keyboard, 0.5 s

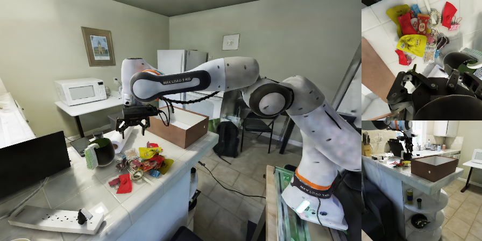R -218 357 583, -13 99 1, -85 -10 -52, 87. Camera 471, 1 42 91, 100 -2 0

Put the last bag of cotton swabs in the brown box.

-
